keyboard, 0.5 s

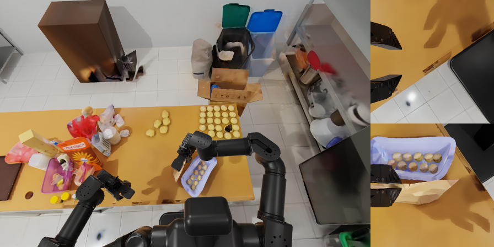R -12 1047 337, -1 100 0, -86 -1 51, 9. L -370 1106 165, 0 100 0, -53 0 -85, 52. Camera 1228, -1 87 49, 100 2 0

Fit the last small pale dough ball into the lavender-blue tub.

R> d66 f20 s45 x9
